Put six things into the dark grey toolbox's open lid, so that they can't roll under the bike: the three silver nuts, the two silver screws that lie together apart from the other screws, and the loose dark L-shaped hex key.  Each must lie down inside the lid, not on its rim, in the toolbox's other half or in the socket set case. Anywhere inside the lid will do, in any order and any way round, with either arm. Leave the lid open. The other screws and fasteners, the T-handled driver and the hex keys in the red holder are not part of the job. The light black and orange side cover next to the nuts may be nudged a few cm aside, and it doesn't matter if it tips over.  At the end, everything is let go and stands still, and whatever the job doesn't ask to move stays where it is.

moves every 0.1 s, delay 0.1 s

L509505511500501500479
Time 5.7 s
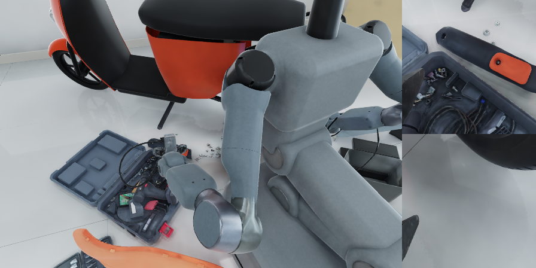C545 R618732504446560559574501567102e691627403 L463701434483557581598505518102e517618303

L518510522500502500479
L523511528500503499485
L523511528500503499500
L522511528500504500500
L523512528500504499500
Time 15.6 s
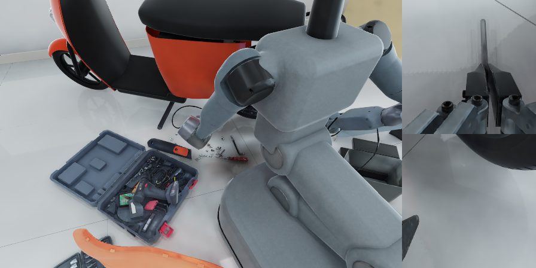C545 R618732504446560559574501567102e691627403 L528749534536555575590502456004e496651402

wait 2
L494495488
L487490475
L484489468
L486487471
L485485474
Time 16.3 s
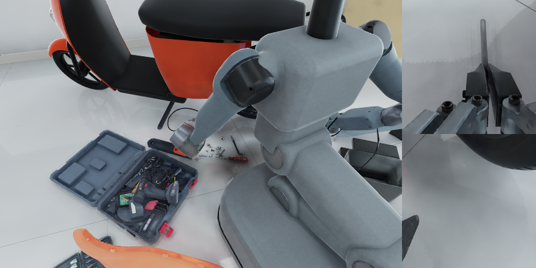C545 R618732504446560559574501567102e691627403 L521745523536556575590502456004e489650391

L481486474
L479488475
L478487477
L476487479
L474488481500498500497
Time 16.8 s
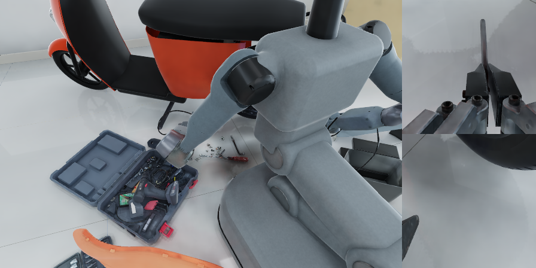C545 R618732504446560559574501567102e691627403 L509739511536556575590502456004e480646378

L473488482500496500497
L473489483500496500497
L471489483500495500497
L470489484499493500497
L470490483499492500497e497494476
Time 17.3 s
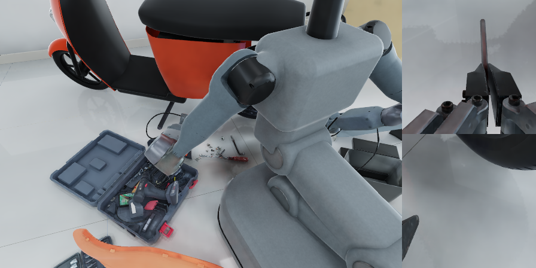C545 R618732504446560559574501567102e691627403 L491733501528556578594501466004e474640366

L471490484500492500497e499494476
L470492483499491500497
L469493483499491500497
L470494483499491500497
L469496482499490500497
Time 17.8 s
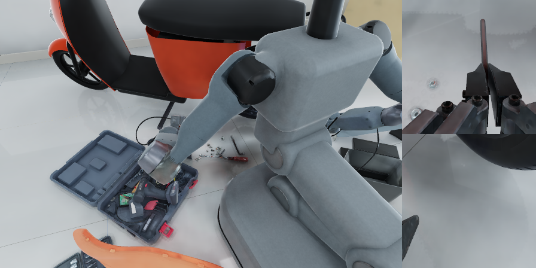C545 R618732504446560559574501567102e691627403 L477729494516557580598501480004e472636356

L469497483499490500497
L470498483499489500497
L469499482499489500497
L470500482499490499497
L468501482499489500497
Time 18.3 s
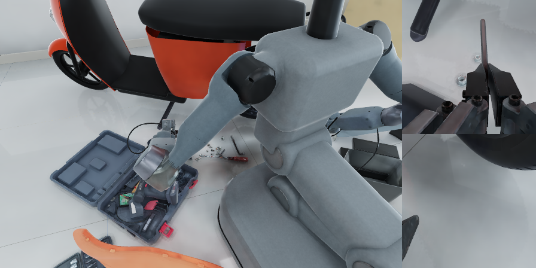C545 R618732504446560559574501567102e691627403 L460729485501559581600500499004e472633349

L467501482499488500497e506499487
L469502482498489500497
L468501483498489500497
L468500483499489500497
L468501482499488500497
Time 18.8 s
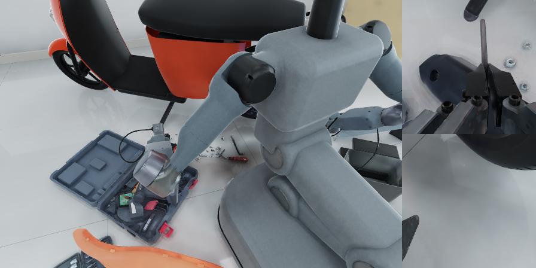C545 R618732504446560559574501567102e691627403 L441729476482561578597500522004e473632344

L468502482499488500497
L467502482498489500497
L467503482498489500497
L466502481499489500497
L466503481499489500497
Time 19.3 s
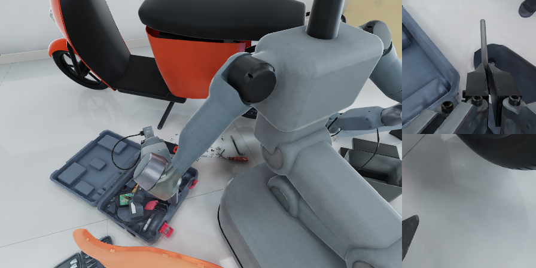C545 R618732504446560559574501567102e691627403 L426729468469562572592500540004e474631342

L466503481498489500497
L467502481498489500497
L467502481499490500497e506505499
L468503482499490500497e506506500
L467503481498490500497
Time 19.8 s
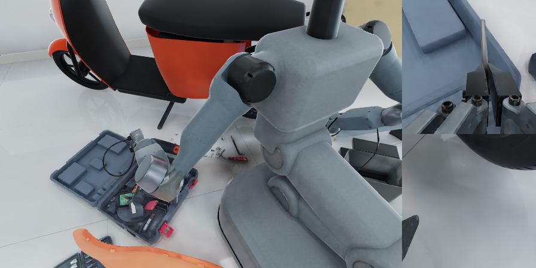C545 R618732504446560559574501567102e691627403 L408731457455564563582500558004e475632342

L466503482498491500497
L466502483499492500497
L467507483499492500497
L468512483499493500497
L469514484500493500497
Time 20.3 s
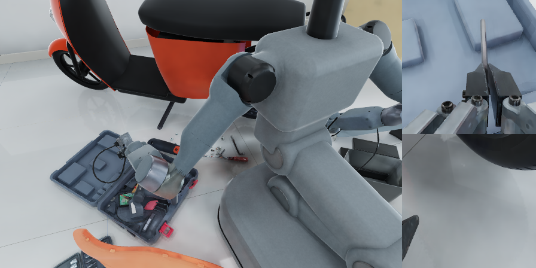C545 R618732504446560559574501567102e691627403 L394734450448565556574501567005e475634345

L471519485500495500497
L477523488
L485517490
L490516492
L493516496
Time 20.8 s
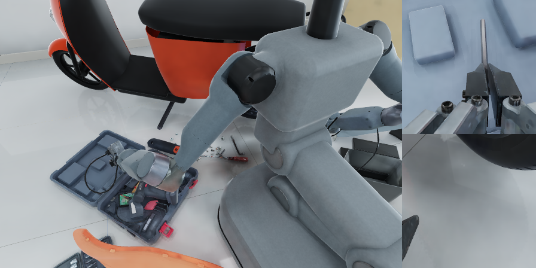C545 R618732504446560559574501567102e691627403 L384742445446565554571501570005e475638352

L495517496
L494513496
L495510497
L496509497
L498508498
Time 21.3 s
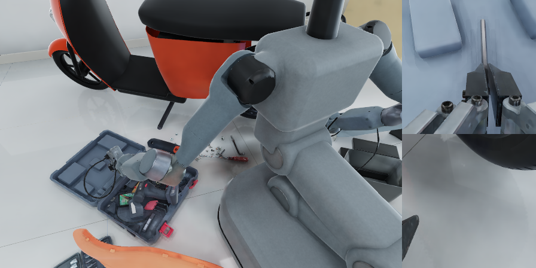C545 R618732504446560559574501567102e691627403 L382749444446565554571501570005e476640358

L497507498
L497507498
L497507498
L499505499
hold
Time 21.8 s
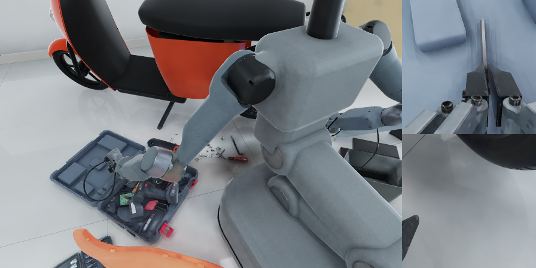C545 R618732504446560559574501567102e691627403 L381752443446565553571501570005e476641361

hold
hold
L500500500500500500529
L500500500500500500529
L500500500500500500522
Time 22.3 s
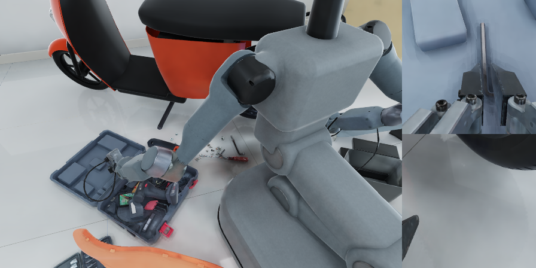C545 R618732504446560559574501567102e691627403 L381752443446565553571501570027e476641360

L500500500500500500506
hold
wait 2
L508479502
L515458505
L522455511
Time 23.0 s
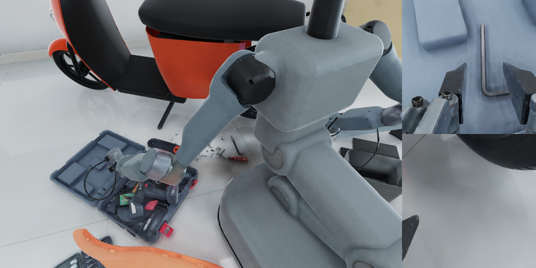C545 R618732504446560559574501567102e691627403 L382744442445566552570502572032e476639355

L528466514501503500500
L534479512500504500500
L534483511500504500500
L536486512500504499500
L535490512500505499500
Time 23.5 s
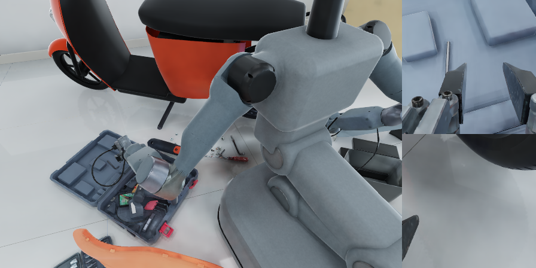C545 R618732504446560559574501567102e691627403 L397733448448565555573502568032e476633342

L536494512500505500500
L536497510499504500500e509502491
L539499511499505499500
L538498511499505499500
L536498510499505499500
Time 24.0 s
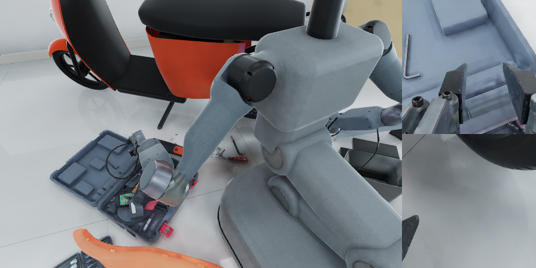C545 R618732504446560559574501567102e691627403 L414730454452566558579503562032e479633337

L538499511500506499500
L538500511499506499500
L538500510499505499500
L538498511499506499500
L539499510499506499500
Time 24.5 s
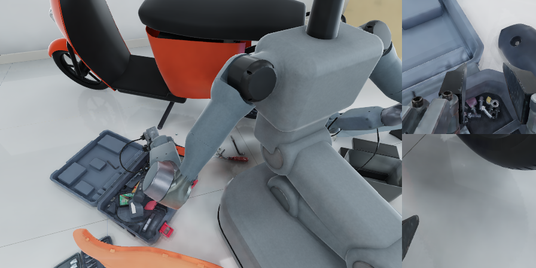C545 R618732504446560559574501567102e691627403 L433730460459568561584502554032e481634336

L537499510499506499500e509506498
L538500510499506499500e509506498
L537499510500506499500
L537499510499506499500
L538499510499506499500
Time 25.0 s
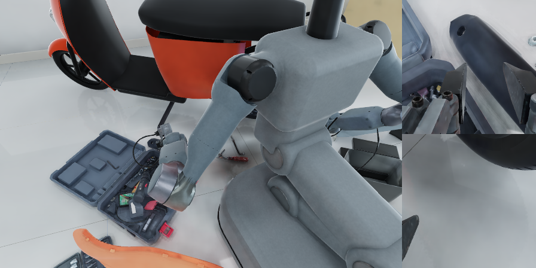C545 R618732504446560559574501567102e691627403 L453730465467569564590503543032e484636336

L538498512499506499500
L536498512499506500500
L536497512500506500500
L537498511500506499500
L537498511499506499500
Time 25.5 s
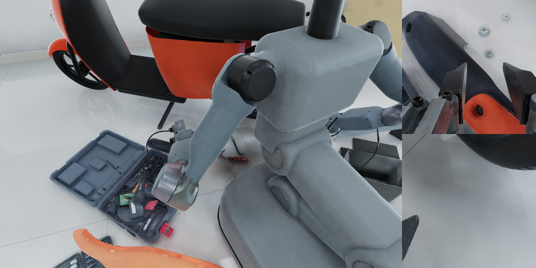C545 R618732504446560559574501567102e691627403 L469729471474570566594503535032e486639338

L536499512499506499500
L536499512500506499500e511510506
L535500511500505500500e511511506
L537503510499505499500
L537504511499505499500
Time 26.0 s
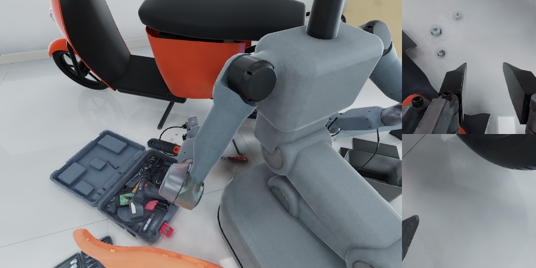C545 R618732504446560559574501567102e691627403 L487730476481571568597502525032e490643341

L535504511500505499500
L535507510499505499500
L534510509498504500500
L533509510499504500500
L534511509499504500500
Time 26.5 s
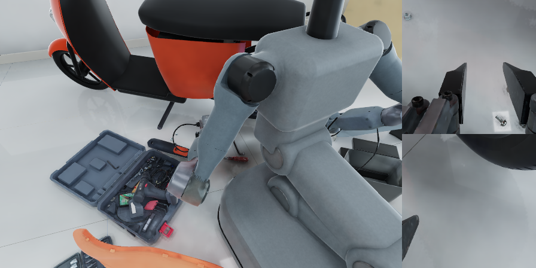C545 R618732504446560559574501567102e691627403 L505733482487572568599502517032e495649347

L532513509499504500500
L534513509499504499500
L532513509
L530511508
L526510506
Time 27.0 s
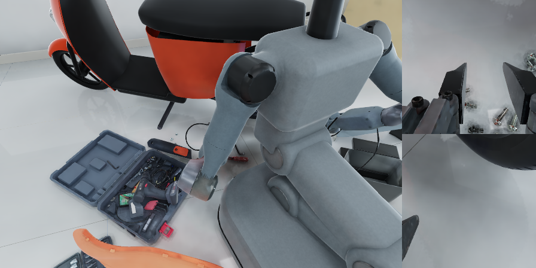C545 R618732504446560559574501567102e691627403 L521739487491573568599501512032e502654353

L519509505
L510505503
L508504502
L508504502e500502507
L511504502e500502507
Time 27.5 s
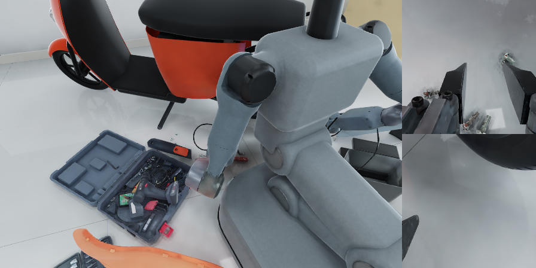C545 R618732504446560559574501567102e691627403 L529741489491573568599501513032e506656357

L508503502
L507503502
L506503502
L506503502
L506503501
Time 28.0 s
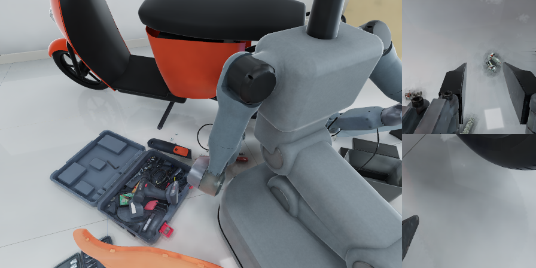C545 R618732504446560559574501567102e691627403 L532743490491573568599501512032e508657359

L503502500
hold
Le495499503
Le495499503
hold
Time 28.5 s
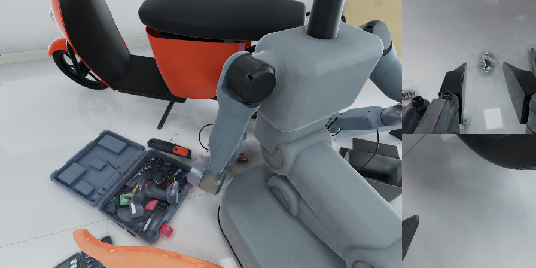C545 R618732504446560559574501567102e691627403 L533743491491573568599501512032e508657361

hold
hold
L501511503500503500492
L501518506500505500492
L499519506500505501494
L499515506500504501500
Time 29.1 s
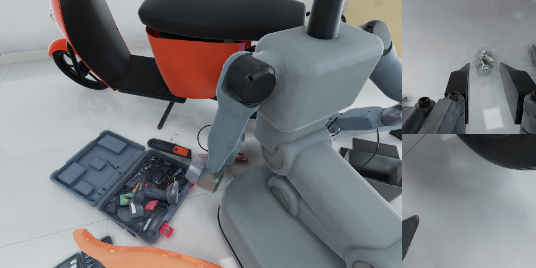C545 R618732504446560559574501567102e691627403 L534748492494572569600501507025e506657363

L501513504500503500500
L501509504500503500500
L501508503
L500507504500502500500
L501504503
